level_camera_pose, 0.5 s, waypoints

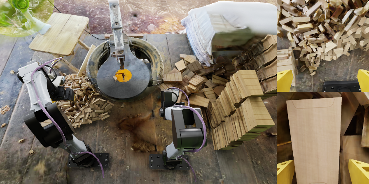R 238 902 434, 47 71 52, 88 -36 -31, 69. L -357 751 380, 13 99 5, 99 -13 8, 81. Camera 928, 2 87 50, 100 -2 0
R559726359547571552588464469069 L411688345513599505599487508081

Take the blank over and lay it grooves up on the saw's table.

R560726359547571552588464469055 L411688345513599505599487508082
